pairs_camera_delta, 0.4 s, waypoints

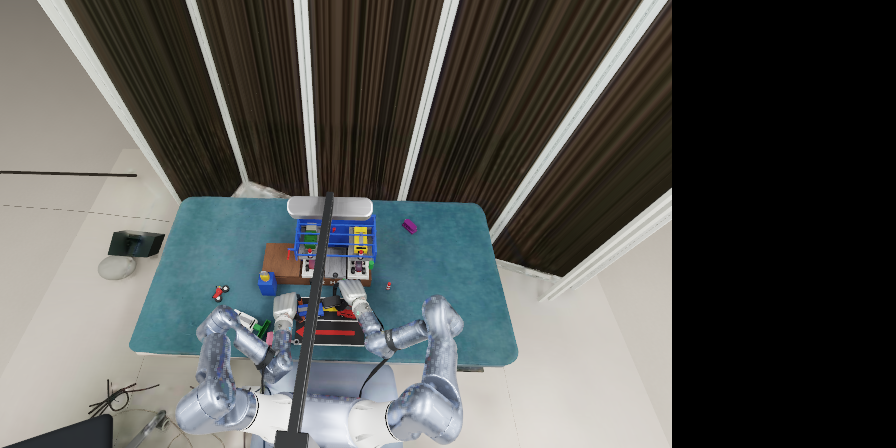R -1 279 1269, -73 49 47, -18 -81 55, 33, tips -22 96 109, -39 123 133, -34 77 77, -48 82 64, -65 80 58. L -125 318 1281, 49 42 77, -18 -81 56, 41, tips -5 95 121, 12 127 148, 13 82 72, 32 78 72, 49 80 66. Camera 1273, 0 -57 -82

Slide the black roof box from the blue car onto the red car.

R: position x=+33 y=+12 z=-32 rotation rx=-0.2 ry=+0.1 rz=+0.1 grip=-14 thumb thumb_x=+0 thumb_y=+0 thumb_z=+0 | L: position x=-1 y=+2 z=+1 rotation rx=-0.3 ry=-0.4 rz=+0.1 grip=+17 thumb thumb_x=+0 thumb_y=-3 thumb_z=+3 index index_x=+0 index_y=+5 index_z=+1
